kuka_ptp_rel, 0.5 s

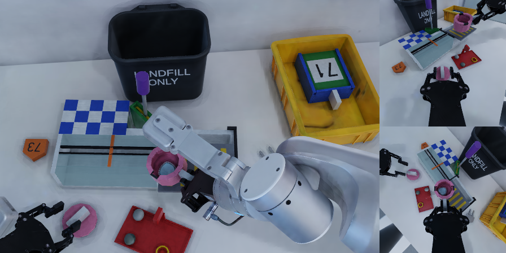R joints 82 43 -89 -110 92 51 -24, 466 -32 135, 46 38 -81, 78 -61 16, 10. L joints -79 76 119 -110 -66 -12 -5, 431 184 70, 63 -65 -42, -72 -70 0, 40. Camera 203 -19 744, 51 -2 -86, -4 -100 0

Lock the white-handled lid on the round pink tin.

R: PTP_REL {A1 3.80, A2 0.24, A3 -2.79, A4 -1.07, A5 7.90, A6 0.83, A7 -6.76}
R: GRIP(0.0)
L: PTP_REL {A1 0.92, A2 -1.47, A3 0.27, A4 1.17, A5 -0.26, A6 -0.86, A7 0.92}
L: GRIP(41.3)
